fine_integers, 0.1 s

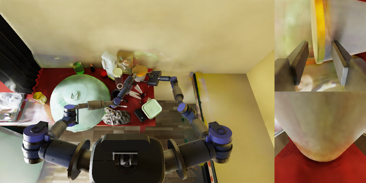R 724 -104 31, 31 84 -44, 94 -35 0, 86. L 676 -27 139, 88 -45 -18, -16 8 -98, 30. Camera -92 -32 1332, 46 -1 -89, 0 -100 1
72411,-10359,3139,-18473,-12917,-11525,8644,67612,-2680,13895,-10540,17087,-14262,2998

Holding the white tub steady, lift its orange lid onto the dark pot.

72412,-10359,3141,-18472,-12917,-11526,7105,67767,-2803,13875,-10519,17093,-14272,2848
